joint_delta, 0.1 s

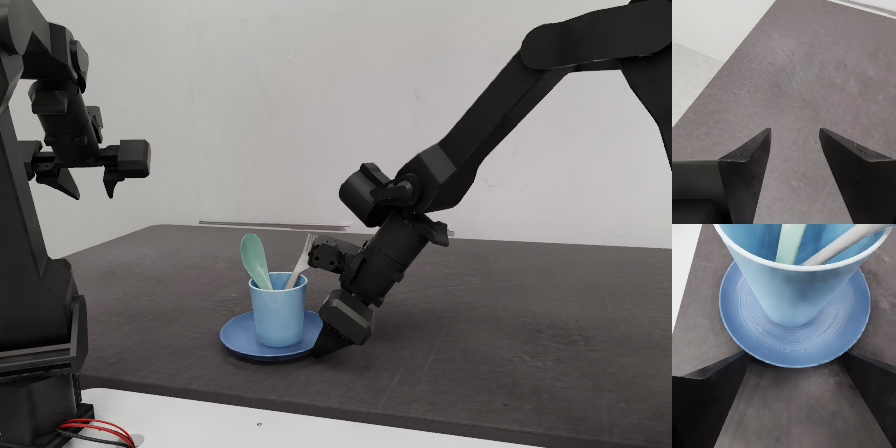R joints 52 111 65 -15 -21 -33, 222 76 16, 0 57 -82, 100 1 0, 86. L joints 30 70 59 -39 3 4, 294 466 183, 59 27 -76, 43 -90 0, 44. Camera -333 -52 289, 96 20 -21, 20 -98 0

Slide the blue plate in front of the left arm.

R506512518498503509499 L500500500500500500501
